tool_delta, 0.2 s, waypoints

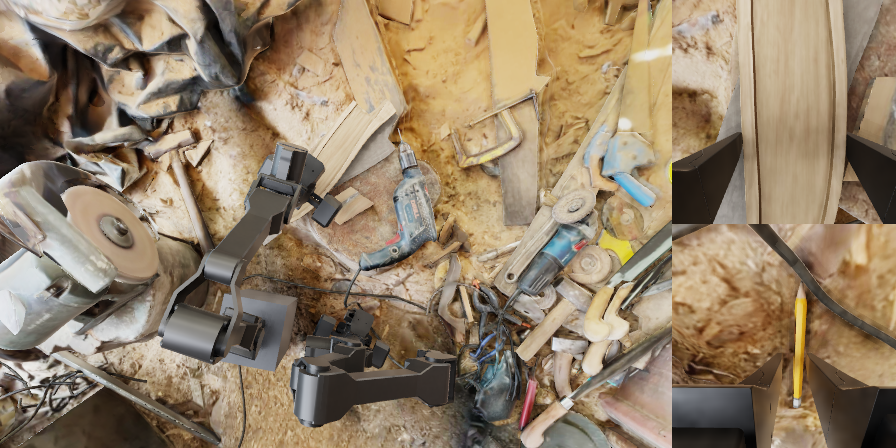R 42 1083 -166, 5 99 10, 90 0 -43, 19. L -57 884 190, 27 90 34, 80 -1 -60, 77. Camera 903, 0 99 12, 100 0 0

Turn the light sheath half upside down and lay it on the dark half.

R499500505499499500499 L499499499502499500509
